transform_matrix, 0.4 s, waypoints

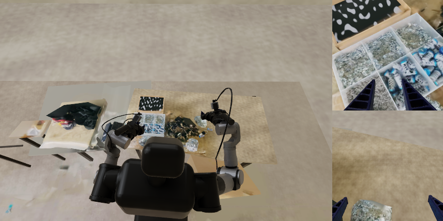R 540 -309 129, 78 23 -58, 30 -95 2, 103. L 408 151 106, 68 -32 -66, -46 -89 -4, 37. Camera -103 -42 1246, 48 3 -87, 7 -100 1
right matrix: 0.544 0.299 0.784 0.540 0.189 -0.954 0.233 -0.309 0.817 0.021 -0.576 0.129; gripper: 0.103
left matrix: 0.568 -0.458 0.683 0.408 -0.328 -0.888 -0.322 0.151 0.754 -0.041 -0.655 0.106; gripper: 0.037

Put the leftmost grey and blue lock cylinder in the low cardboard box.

left matrix: 0.415 -0.799 0.436 0.375 -0.609 -0.600 -0.519 0.053 0.676 -0.050 -0.735 0.102; gripper: 0.036
